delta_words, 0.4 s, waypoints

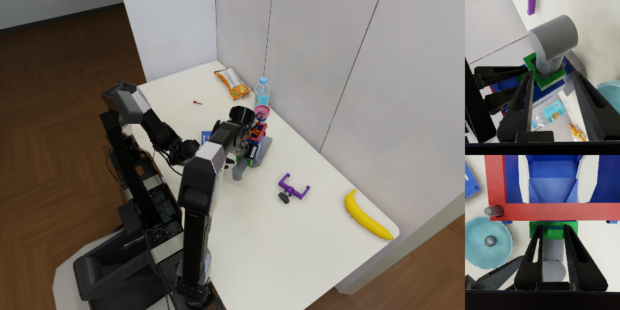R 41 722 607, 21 86 46, 91 0 -41, 25. L -17 745 575, 89 43 15, -46 87 21, 44. Camera 831, 0 77 64, 100 0 0

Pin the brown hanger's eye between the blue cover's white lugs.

R up 2 tipaway 0 open 1 L right 0 close 1
